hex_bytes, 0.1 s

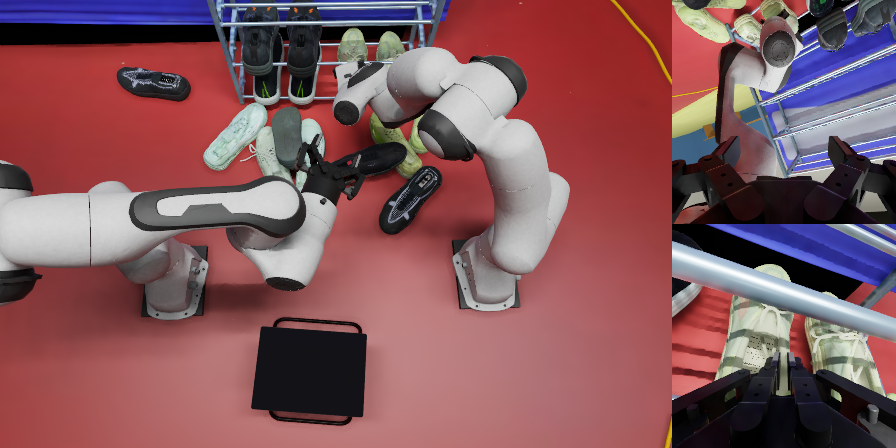R 88 1192 896, 17 60 78, 94 -34 6, 7. L 10 845 458, 29 22 93, -87 -36 35, 85. Camera 1293, 1 95 32, 100 -1 0

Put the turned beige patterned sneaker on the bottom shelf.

8017F88018057F7807BD6800800800800800800000
